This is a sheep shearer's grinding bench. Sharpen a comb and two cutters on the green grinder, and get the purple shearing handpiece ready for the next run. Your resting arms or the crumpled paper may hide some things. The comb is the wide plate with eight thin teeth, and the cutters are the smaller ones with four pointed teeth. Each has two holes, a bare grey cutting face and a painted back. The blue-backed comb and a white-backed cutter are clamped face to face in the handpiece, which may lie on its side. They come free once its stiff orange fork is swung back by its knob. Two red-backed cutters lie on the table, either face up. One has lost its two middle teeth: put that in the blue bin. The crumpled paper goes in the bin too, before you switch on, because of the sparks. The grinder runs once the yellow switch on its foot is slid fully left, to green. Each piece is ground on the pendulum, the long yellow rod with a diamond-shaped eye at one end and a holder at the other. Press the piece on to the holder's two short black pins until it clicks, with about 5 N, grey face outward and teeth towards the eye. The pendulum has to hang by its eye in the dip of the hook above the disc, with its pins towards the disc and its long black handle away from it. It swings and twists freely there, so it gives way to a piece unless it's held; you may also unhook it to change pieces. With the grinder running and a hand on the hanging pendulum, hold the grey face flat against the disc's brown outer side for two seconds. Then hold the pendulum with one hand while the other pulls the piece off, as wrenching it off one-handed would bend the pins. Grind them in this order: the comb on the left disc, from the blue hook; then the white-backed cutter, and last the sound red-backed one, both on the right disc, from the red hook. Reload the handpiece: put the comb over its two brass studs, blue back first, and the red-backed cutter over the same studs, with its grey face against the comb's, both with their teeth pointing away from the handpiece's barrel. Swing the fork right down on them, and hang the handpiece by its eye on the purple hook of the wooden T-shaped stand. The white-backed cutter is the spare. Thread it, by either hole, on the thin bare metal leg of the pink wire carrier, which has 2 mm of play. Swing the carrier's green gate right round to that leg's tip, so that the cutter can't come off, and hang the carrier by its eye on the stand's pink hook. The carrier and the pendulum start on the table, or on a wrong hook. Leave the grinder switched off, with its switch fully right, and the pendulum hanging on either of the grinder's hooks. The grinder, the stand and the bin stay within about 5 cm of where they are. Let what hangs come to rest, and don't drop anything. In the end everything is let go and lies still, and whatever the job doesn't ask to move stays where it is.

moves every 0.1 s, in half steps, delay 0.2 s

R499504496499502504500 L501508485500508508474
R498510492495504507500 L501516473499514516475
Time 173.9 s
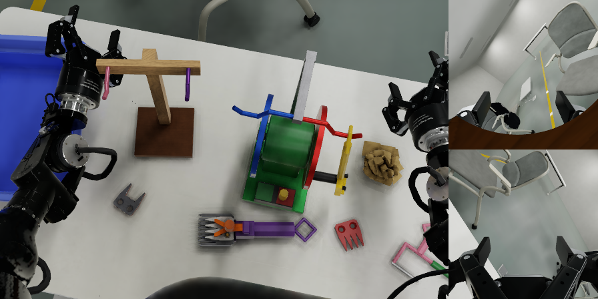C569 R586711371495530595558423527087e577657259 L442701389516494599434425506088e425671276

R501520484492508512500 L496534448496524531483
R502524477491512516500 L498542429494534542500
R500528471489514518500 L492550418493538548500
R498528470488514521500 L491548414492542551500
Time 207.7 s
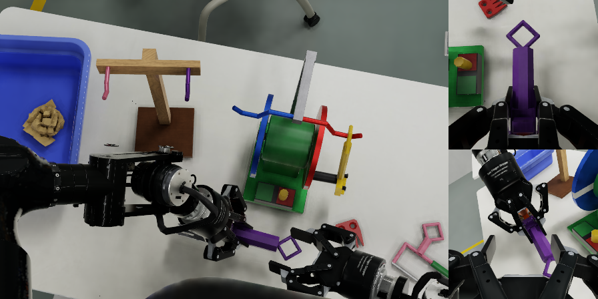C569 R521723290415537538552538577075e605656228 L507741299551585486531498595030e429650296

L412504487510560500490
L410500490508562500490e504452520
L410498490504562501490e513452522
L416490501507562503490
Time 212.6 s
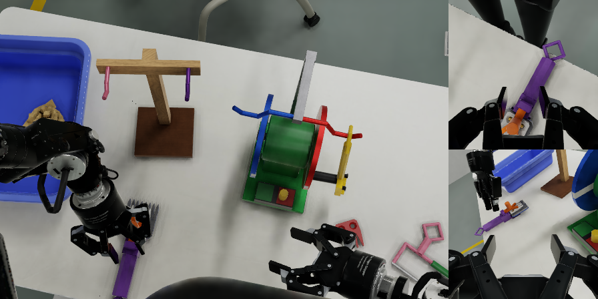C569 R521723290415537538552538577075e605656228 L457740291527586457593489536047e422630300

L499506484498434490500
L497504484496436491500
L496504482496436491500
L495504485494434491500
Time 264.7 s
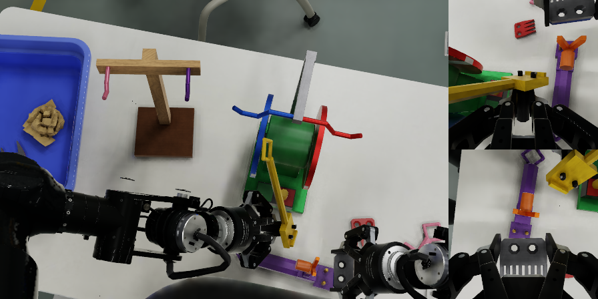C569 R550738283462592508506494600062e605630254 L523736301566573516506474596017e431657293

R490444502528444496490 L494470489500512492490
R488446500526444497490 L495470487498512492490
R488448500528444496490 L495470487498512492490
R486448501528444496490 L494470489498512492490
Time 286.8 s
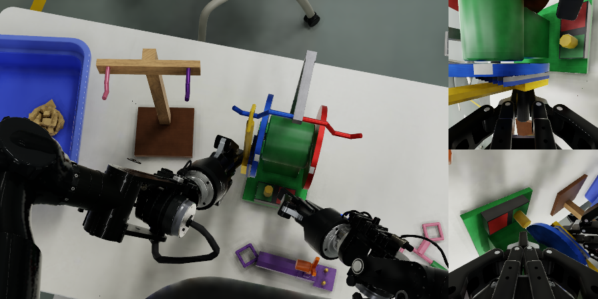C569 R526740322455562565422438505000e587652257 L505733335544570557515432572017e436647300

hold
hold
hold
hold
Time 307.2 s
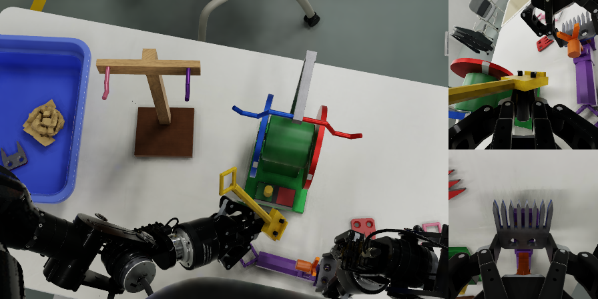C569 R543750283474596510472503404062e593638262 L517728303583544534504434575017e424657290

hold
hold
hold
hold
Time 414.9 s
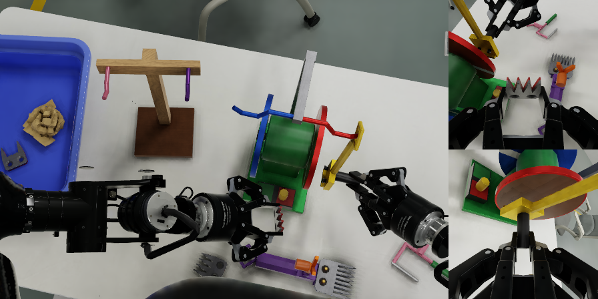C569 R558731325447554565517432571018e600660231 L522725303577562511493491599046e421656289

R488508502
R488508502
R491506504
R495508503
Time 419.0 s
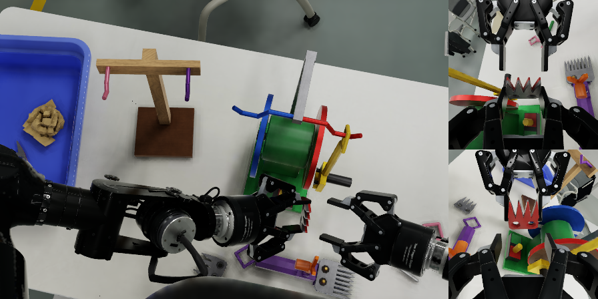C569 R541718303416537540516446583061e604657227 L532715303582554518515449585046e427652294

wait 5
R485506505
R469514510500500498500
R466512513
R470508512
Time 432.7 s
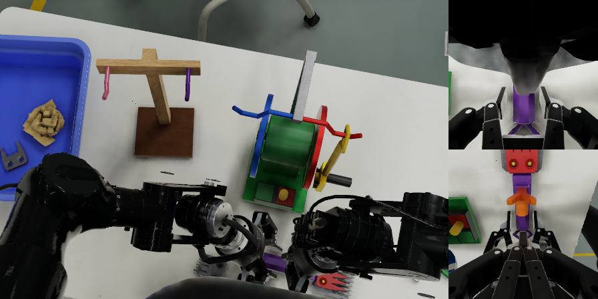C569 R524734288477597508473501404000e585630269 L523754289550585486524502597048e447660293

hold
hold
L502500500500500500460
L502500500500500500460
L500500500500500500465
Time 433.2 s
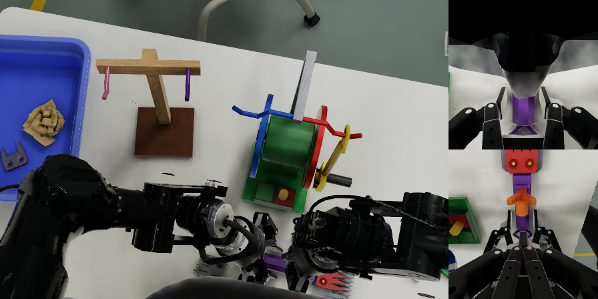C569 R524734288477597508473501404000e585630269 L523755289550585486524502597042e448660293

L500500500500500500472
L500500500500500500472
L500500500500500500472
hold
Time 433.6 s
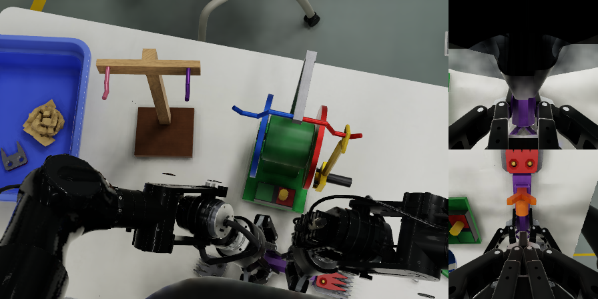C569 R524734288477597508473501404000e585630269 L523755289550585486525502597029e448660293

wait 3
R502508500
R502516500
R504520497
R503520495
R503522495
R503522493
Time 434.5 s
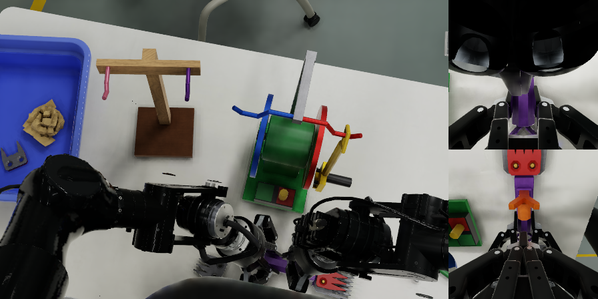C569 R525736288477597509473502404000e584632269 L523755289550585486525502597029e448660293

R503520493
R501518496
R507512494
R513506491
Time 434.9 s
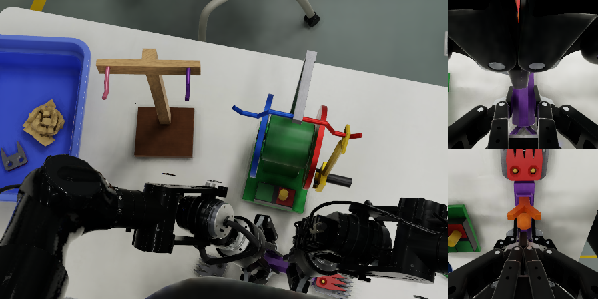C569 R526740288477597508473502404000e584634269 L523755289550585486525502597029e448660293

R518500490
R520494490498498500500
R521496492
R523496491
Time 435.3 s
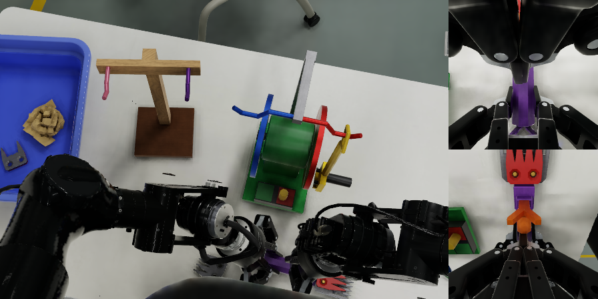C569 R527741288476597508473502404000e585634268 L524755289550585486525502597029e448660293

R525498491498500500500
R525498491
R527500491
R529502490
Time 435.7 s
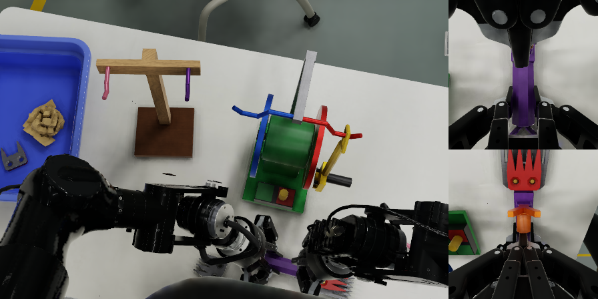C569 R530740287475597508474501403000e587632267 L524755289550585486525502597029e448660293

R531502490500502498500
R531502490
R527504493500500500500
R521504494
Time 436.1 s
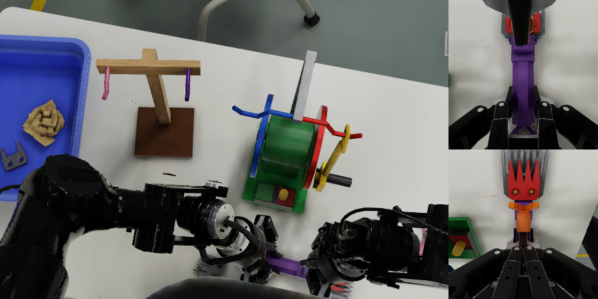C569 R534739286475596508473501404000e590631266 L524755289550585486525502597029e448660293

R521506492
R522508489
R518508490
R518510490498502500500
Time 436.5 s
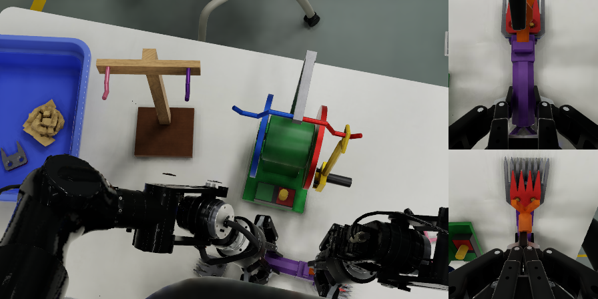C569 R537740285474596509474502404000e592631265 L524755289550585486525502597029e448660293

R516512491
R518512490
R515510491
R515510491
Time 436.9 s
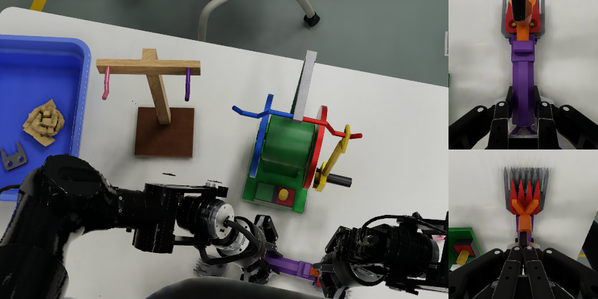C569 R539741285474596509473502404000e594631264 L524755289550585486525502597029e448660293

R513508491
R509506492
R507506494
R507508494
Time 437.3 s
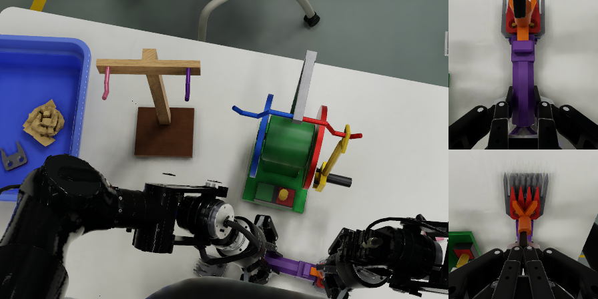C569 R541742284474596509473502404000e594631263 L524755289550585486525502597029e448660293

R505506495
R503506495
R503506495
R503506495
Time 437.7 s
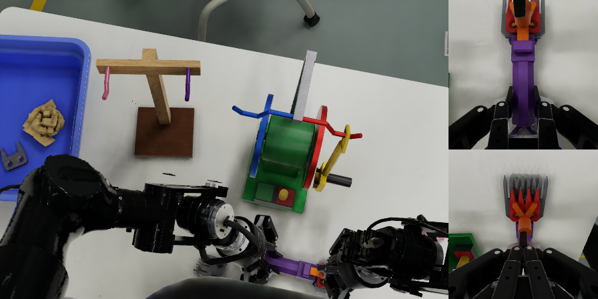C569 R541743284474596509473501404000e594632263 L524755289550585486525502597029e448660293

R503506495
R503506495
R503508495
R503508495
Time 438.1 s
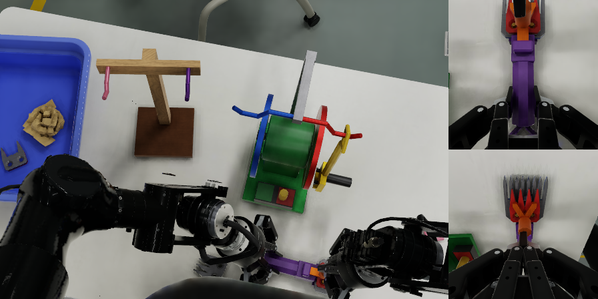C569 R541743284474596508473501404000e594632263 L524755289550585486525502597029e448660293

R500500500
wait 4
R502492500
R504482499
R505464497
R507454496
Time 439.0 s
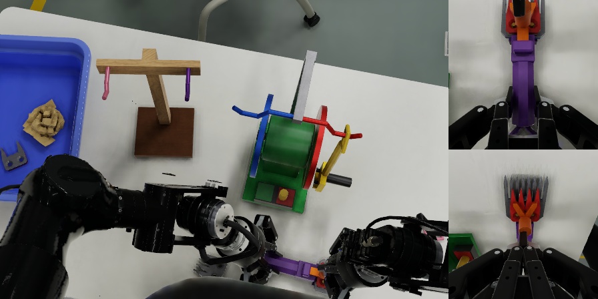C569 R541742284474596508473501404000e594631263 L524755289550585486525502597029e448660293

R506468501
R504488501
hold
hold
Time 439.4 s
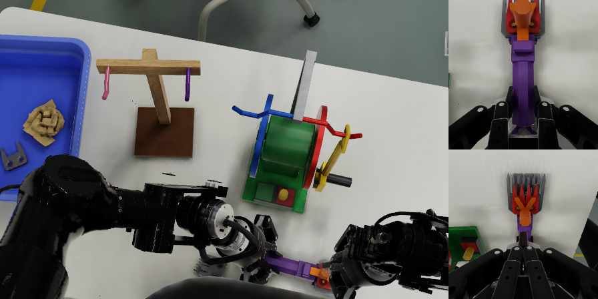C569 R542736284474596509473501404000e597626263 L524755289550585486525502597029e448660293

hold
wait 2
R504486497500506502540 L500484500
R508472498499510504540 L500466500
R513474502499514504540 L505452503
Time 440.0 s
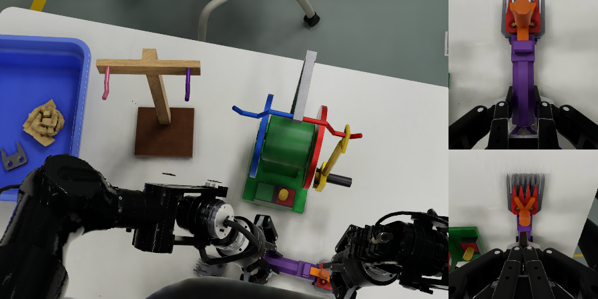C569 R542735284474596508472501404004e597626262 L523754289550585486525502597029e447660293

R513478504498516502540 L505448505
R513486502496516503527 L499458506504502497490
R511490504496516503514 L494468509505502495490
R513496504497522505500 L482474514509504494490
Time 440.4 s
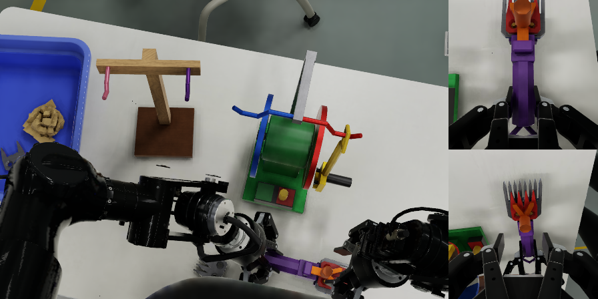C569 R544730283472596509463498407060e601623259 L523747288550586486525502597029e444656296

R515498501495528505500 L477472517511506492490
R522502500491542508500 L463472520520512490490
R527506503490552510500 L451474522531518490490
R531512502488560513500 L444476517535522491490
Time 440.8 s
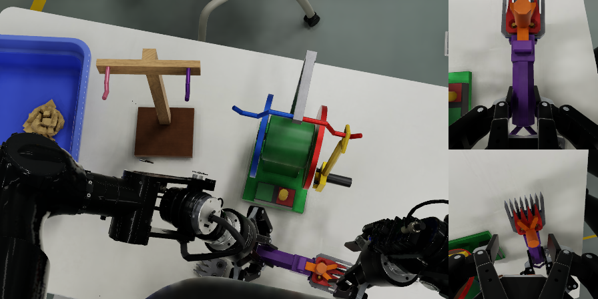C569 R547729285470595511447493416068e604623256 L519742291553584490529493595029e438652297

R534514505486564513500 L446474517537524492490
R536516505486564511500 L448474515540524494490
R536516505485564509500 L452474516540524496490
R535516503486564511500 L455474517540524498490
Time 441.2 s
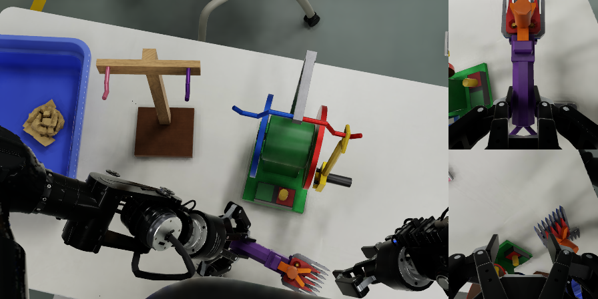C569 R552730286467593516418480447068e609627248 L508737294557582503543467584029e428646298

R535516503486564511500 L457474521540524498490
R535516503485566509500 L462472522541524500490
R533516503485564509500 L464472522541524502490
R533516502484564509500 L468468525540524504490
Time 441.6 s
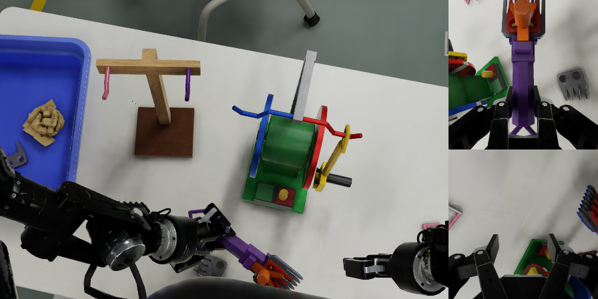C569 R559732288467592521406468493068e612630242 L499733297560579516556445561029e421640297

R535516503483564507500 L469468529540524506490
R535514503483564507500 L474466534540524506490
R533514502484564509500 L476468533540522508490e485476497
R533514502483564507500 L479466539541520510490e487478496
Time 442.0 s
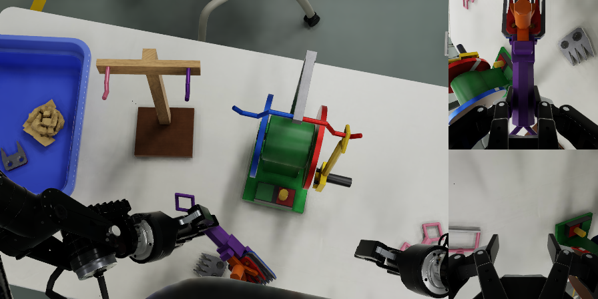C569 R565735290471592525416463540068e614632238 L492727302560575528568433532029e419634297

R535514501483564507500 L479468537537518513490
R533512503483562507500 L483466538538520515490
R533514502481562508500 L488462541540520514490
R531512502482562510500 L484468544540514514490e458506474
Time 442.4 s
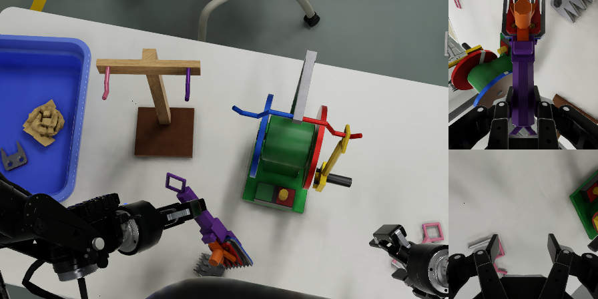C569 R572737290477594526447465577068e614634235 L487721309559570539576435501029e417630297

R529512500482562510500 L484472540538512517490
R529512500479562508500e495504507 L487472537537510519490
R525510501479562508500e494502511 L492468540537510521490
R526506509483562507500 L496464542537510521490
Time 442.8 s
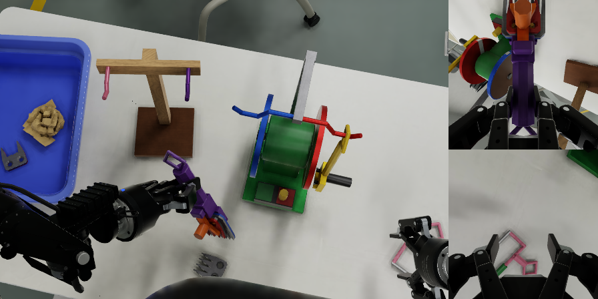C569 R579739290481595523491475596068e614636234 L484715318556564552582450474029e412630294

R526508509483562507500 L500462543537510523490
R527518503479562508500 L506458548535510522490e436556435
R514516499487536507500 L507474527521502514490e389648343
R502510498496508503500 L475496517513490512490e402660328
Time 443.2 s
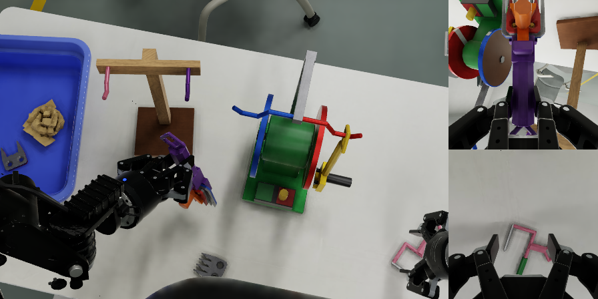C569 R585741291485597518537489592068e613638235 L485708326551557564586472457029e412631293

R507514496491526504500e493498518 L449500533522482528490e446682305
R511542502487538505500e481518528 L446496556527478533490e495674324
R511564512490530502500 L448496568527472533490e537656358
R495560505494514501500 L451510559513474524490e542606406
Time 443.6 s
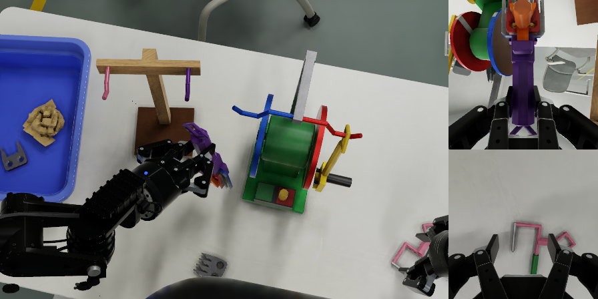C569 R587744290484598514556497583068e612640236 L491702329552550569585483450029e403650277

R492548500 L480524522495486505490
R494526499 L506506507
R497512495 L502494508
R497504496 L503494504
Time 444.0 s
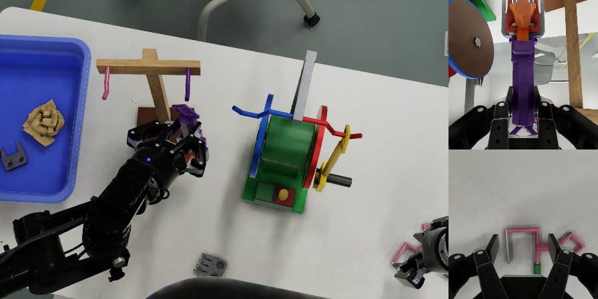C569 R587754292485598513564500577068e607646240 L485703338536550579591498459029e408668261

R499502496 L502496502
R499502496 L502496502
L502496502
L502496502
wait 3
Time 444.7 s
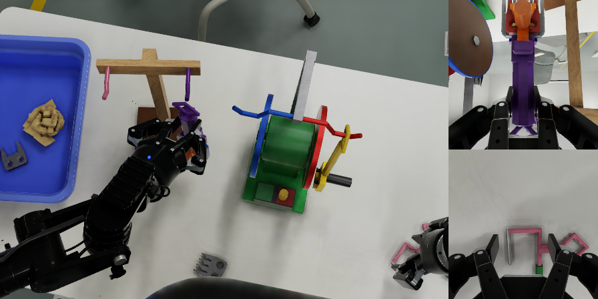C569 R587754291485598513564500577068e606647240 L485702339536550579591498459029e408668262

L499500506
L500502512
L499504515498500500490
L501504514e516518491
L501504516498498502490e520520488
L500510510494496501490
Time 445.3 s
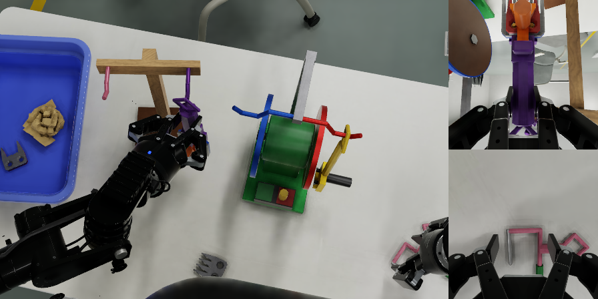C569 R587754291485598513564500577068e606647240 L485702341536550579591498459029e409668263

L500510510
L499508515
L500510512
L500508512e509508496
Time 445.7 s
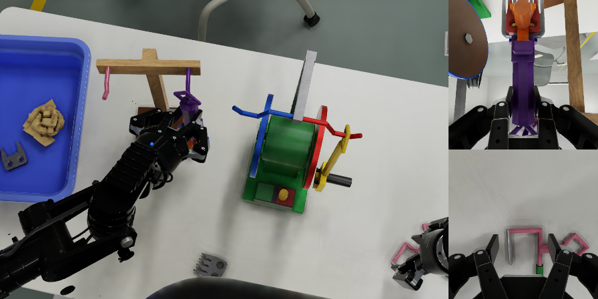C569 R587754291485598513564500577068e606647240 L486703344535552578592498460029e412671262

L502508512e509508496
L500514508
L499512504
L501510504
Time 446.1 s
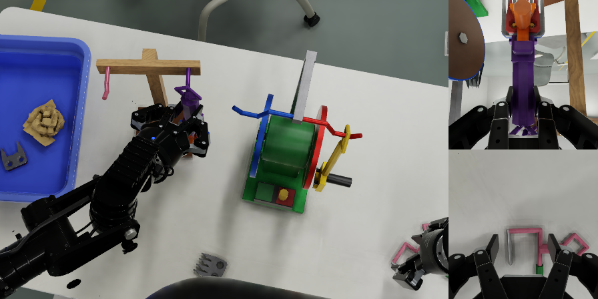C569 R587754291485598513564500577068e606647240 L486705347535552578592498461029e414672262

L500514502
L500518500
L500518500
L502518500
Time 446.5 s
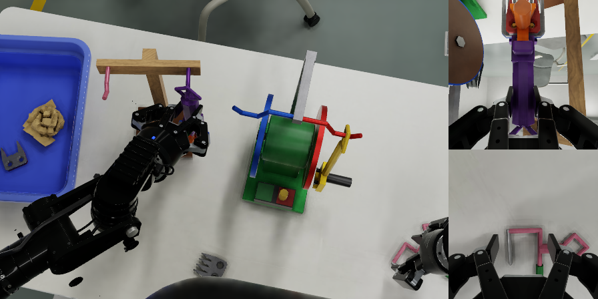C569 R587754291485598513564500577068e606647240 L486707348535551578592498461029e414672263

L500514500
L500510498
L500500500500500500490
hold
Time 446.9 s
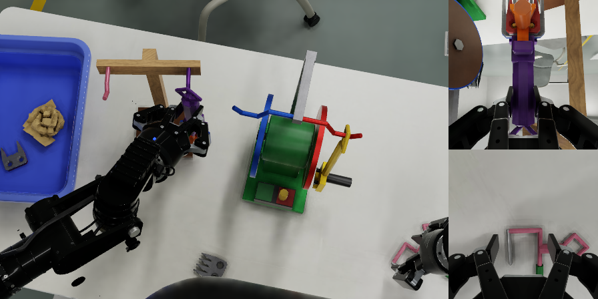C569 R587754291485598513564500577068e606647240 L486708348535551579592498461029e415672263

hold
hold
L500502500500500500520
L500502500500500500520
L500502500500500500518
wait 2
